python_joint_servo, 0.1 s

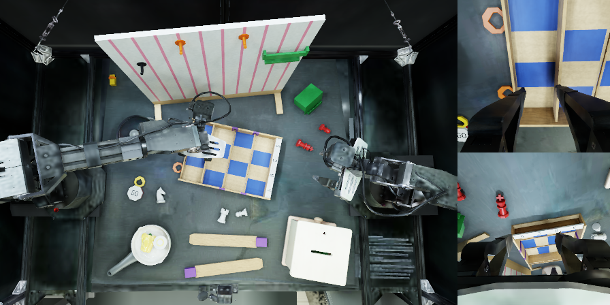R joints -16 -51 65 1 41 7, 55 -265 132, 15 54 -83, -92 37 8, 59. L joints 15 16 8 1 68 -65, 99 78 78, 1 3 -100, -19 -98 -3, 32. Camera 15 -2 855, 11 -1 -99, 0 -100 1
right.servo_j([-0.283, -0.893, 1.139, 0.017, 0.711, 0.129])
right.gripper.move(0.059)
left.servo_j([0.260, 0.282, 0.132, 0.015, 1.178, -1.141])
left.gripper.move(0.032)

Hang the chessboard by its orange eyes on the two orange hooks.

left.servo_j([0.253, 0.300, 0.081, 0.009, 1.185, -1.131])
left.gripper.move(0.030)
